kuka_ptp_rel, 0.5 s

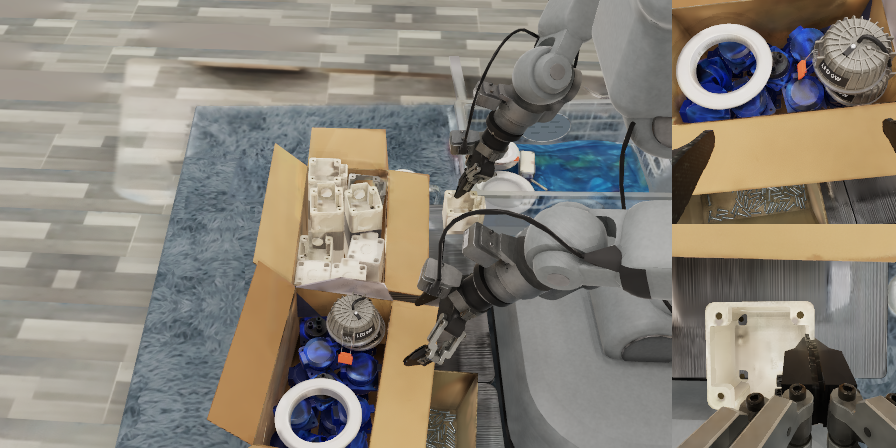R joints -75 46 -26 99 65 -12 44, 198 -184 140, 34 1 -94, 4 -100 0, 3. L joints 97 -65 -18 -110 -24 32 -12, 296 217 245, 55 -8 -83, -15 -99 -1, 100. Camera 352 844 1160, 5 -68 -74, -100 -7 -1

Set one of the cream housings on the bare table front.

R: PTP_REL {A1 0.89, A2 5.03, A3 0.37, A4 -9.91, A5 -3.25, A6 1.47, A7 -5.47}
R: GRIP(0.0)
